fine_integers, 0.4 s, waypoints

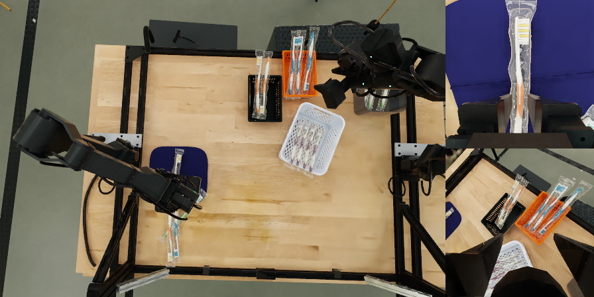R 216 -121 200, 26 49 -83, 68 -70 -20, 74. L -78 312 15, 0 0 -100, -11 -99 0, 18. Camera -48 154 873, 10 0 -100, 3 -100 0
21620,-12110,20007,-25206,-9355,-6057,7423,-7841,31200,1540,31330,-1747,31,1770

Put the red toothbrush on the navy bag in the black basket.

11309,-14484,25625,-18866,-14805,-7103,7937,-7723,31428,1458,31387,-1751,72,0
